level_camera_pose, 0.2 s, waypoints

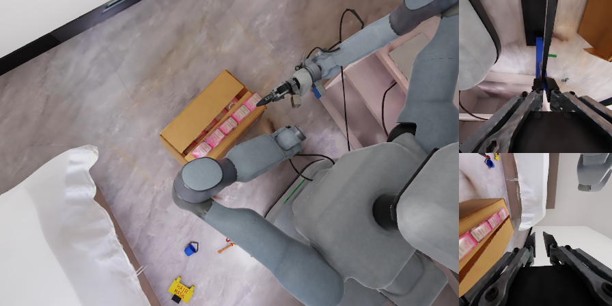R 111 825 293, -87 6 -48, -3 -100 -7, 17. L 287 997 218, 34 89 30, -65 0 76, 6. Camera 1285, 0 99 13, 100 0 0
R528706323413506452497400493017 L572749304534589530435500576006

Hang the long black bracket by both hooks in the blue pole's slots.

L572751304534589530435500576000
